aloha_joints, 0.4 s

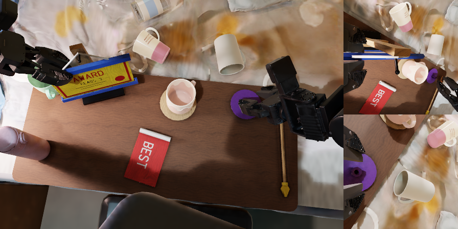R joints -31 -54 43 -114 -72 59 -19, 444 -178 145, 43 30 -85, 57 -82 0, 39. L joints 55 108 30 -94 65 9 -53, 424 314 259, 8 -66 -75, -91 -35 21, 14. Camera 164 24 925, 26 3 -97, 10 -99 0
[0.960, 1.893, 0.531, -1.633, 1.138, 0.153, -0.925, 0.17, -0.542, -0.936, 0.752, -1.986, -1.260, 1.034, -0.324, 0.48]

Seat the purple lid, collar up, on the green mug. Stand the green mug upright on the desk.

[0.959, 1.888, 0.529, -1.634, 1.135, 0.150, -0.926, 0.38, -0.542, -0.936, 0.752, -1.986, -1.260, 1.034, -0.324, 0.48]
